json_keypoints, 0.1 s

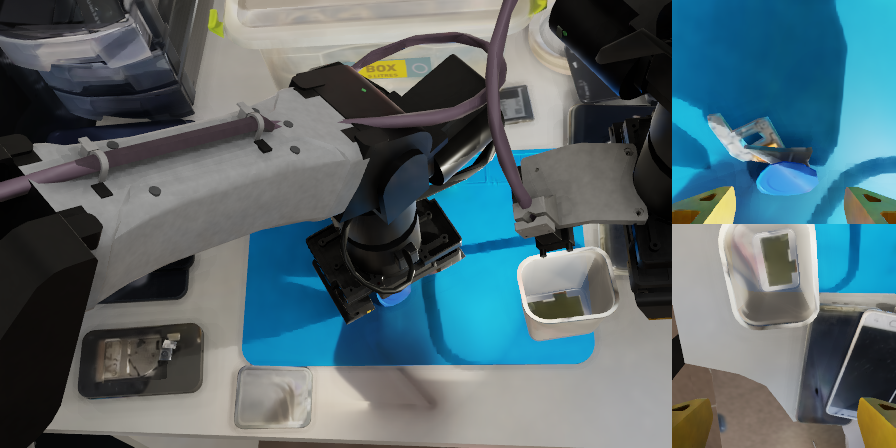R 243 -134 141, 1 -1 -100, 100 6 0, 70. L 255 56 28, 1 0 -100, 52 -85 0, 50. Camera -1 -2 702, 41 15 -90, 6 -99 -13
{"right": {"points": [242.5, -132.6, 261.3, 198.4, -136.4, 141.1, 287.9, -130.6, 141.5]}, "left": {"points": [254.1, 56.5, 148.0, 273.2, 26.3, 28.2, 236.3, 86.2, 27.9]}}

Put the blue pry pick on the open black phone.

{"right": {"points": [242.4, -132.7, 261.3, 198.2, -136.6, 141.1, 287.9, -130.6, 141.5]}, "left": {"points": [253.2, 57.0, 142.4, 272.4, 27.1, 22.4, 234.8, 87.0, 22.3]}}
